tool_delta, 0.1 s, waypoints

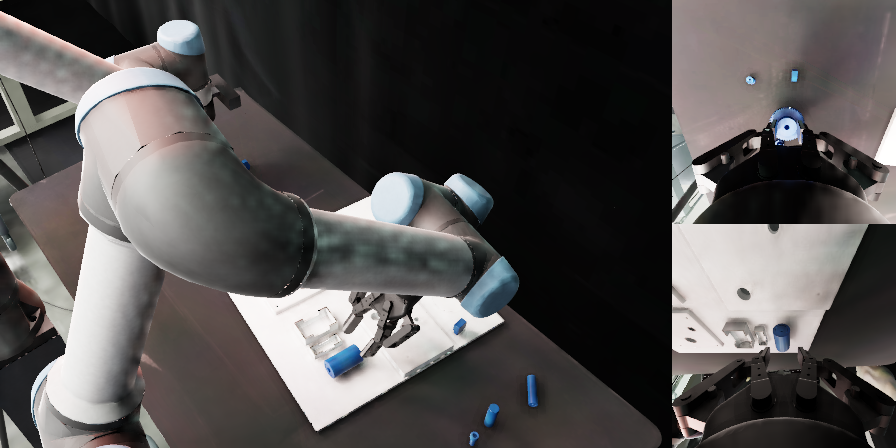R 40 888 572, -54 77 -34, 53 -1 -85, 44. L -272 902 1010, 0 100 -1, 59 -1 -81, 31. Camera 967, 0 74 68, 100 0 0

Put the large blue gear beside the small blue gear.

R498500504500499499499 L501500500500500501469
